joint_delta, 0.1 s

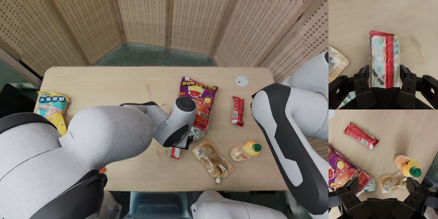R joints -7 -36 -14 -151 -9 115 10, 330 -384 309, 0 0 -100, -93 -36 0, 85. L joints -28 15 -20 -140 -4 144 102, 282 -94 64, -21 4 -98, 19 98 0, 53. Camera 119 -36 924, 36 0 -93, 0 -100 0

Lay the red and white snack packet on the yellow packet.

R500500500500500500500501 L536426504443480482570477
